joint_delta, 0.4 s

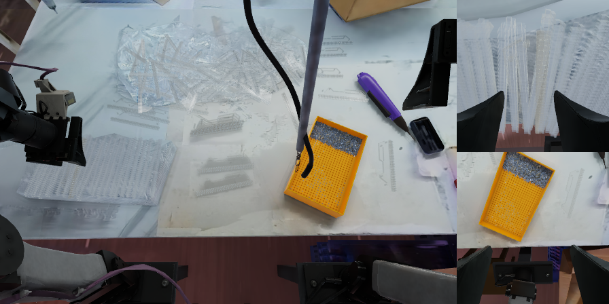R joints -12 84 111 -88 -6 -9, 267 -294 320, 48 1 -88, -1 -100 -1, 87. L joints 30 96 69 -54 7 30, 264 400 88, 20 -2 -98, -1 -100 2, 54. Camera 49 23 622, 40 0 -92, 0 -100 0

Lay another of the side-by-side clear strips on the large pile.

L389444519428506538501
